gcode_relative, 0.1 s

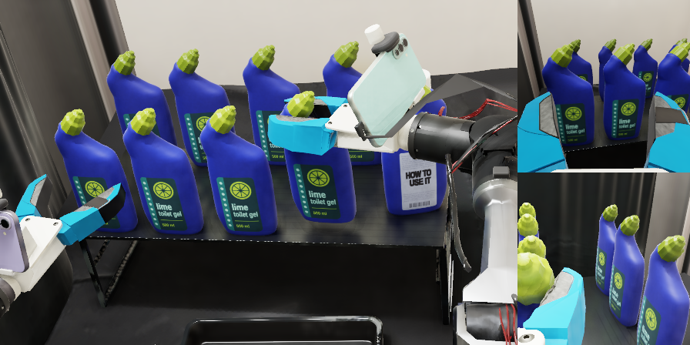R 589 -44 366, 48 88 -4, 88 -48 0, 33. L 497 230 334, 97 -25 1, -25 -97 -1, 111. Camera -268 -199 883, 80 19 -57, 12 -98 -16

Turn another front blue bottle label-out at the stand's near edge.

T1 G91 G1 X0.5 Y-0.9 Z-1.5 A0.3 B0.4 C0.0 S0.0
T2 G91 G1 X0.0 Y0.0 Z0.0 A0.0 B0.0 C0.0 S110.1
